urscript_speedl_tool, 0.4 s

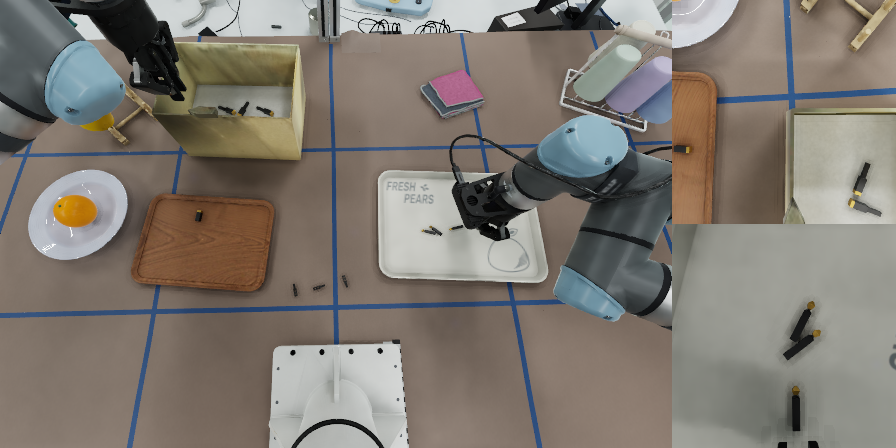R 312 610 197, 1 100 0, -23 1 97, 17. L -294 420 390, 0 100 0, 5 0 100, 19. Camera 648, 0 95 30, 100 0 0

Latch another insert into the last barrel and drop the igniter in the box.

speedl(in_tool([0.000, 0.000, 0.000, 0.00, 0.00, 0.00]), a=5) # right
rq_move(204) # right
speedl(in_tool([0.005, -0.019, -0.013, 0.00, 0.00, -0.08]), a=5) # left
rq_move(198) # left
